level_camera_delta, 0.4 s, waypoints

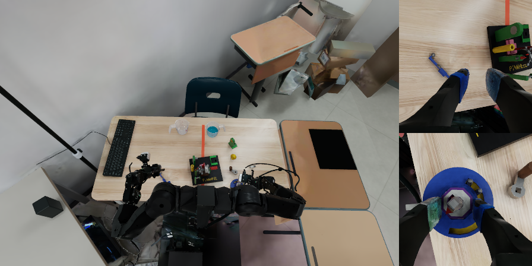R 247 1169 332, -59 79 16, 25 -1 97, 32. L -200 1059 397, 36 75 55, 91 -41 -4, 19. Camera 1268, 2 87 50, 100 -2 0

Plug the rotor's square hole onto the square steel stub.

R506466529507509497468 L500500500500500500501
